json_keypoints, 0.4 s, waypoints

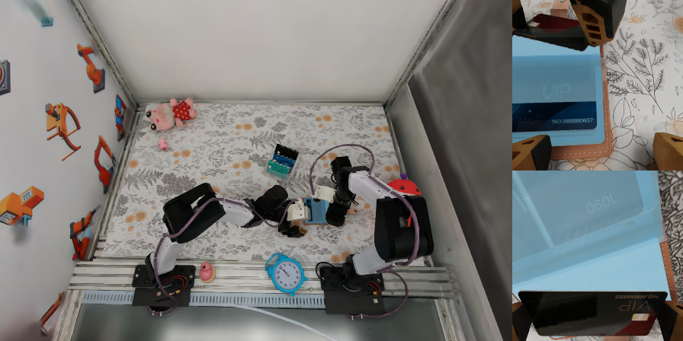R 233 -288 19, -5 -4 -100, 93 -37 -3, 85. L 190 -164 17, -4 -85 -53, -100 3 2, 66. Camera -118 -12 946, 48 2 -87, 2 -100 -1
{"right": {"points": [239.5, -282.4, 138.8, 184.8, -268.3, 20.7, 282.1, -307.0, 17.5]}, "left": {"points": [194.9, -62.6, 81.1, 147.2, -162.8, 18.4, 232.8, -165.7, 16.4]}}

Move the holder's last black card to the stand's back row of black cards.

{"right": {"points": [241.6, -281.5, 172.0, 191.0, -262.2, 53.8, 278.8, -309.7, 50.7]}, "left": {"points": [195.6, -62.2, 98.0, 149.1, -164.6, 38.0, 235.2, -167.5, 38.1]}}
